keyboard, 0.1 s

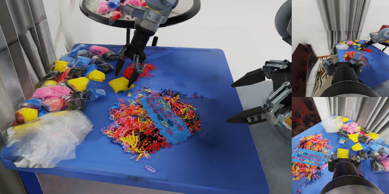R -73 539 732, -40 87 -30, -58 1 81, 77. L 148 311 359, -77 59 23, 32 4 95, 103. Camera 558, 1 64 77, 100 -1 0

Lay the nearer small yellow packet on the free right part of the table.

R> f2 x1
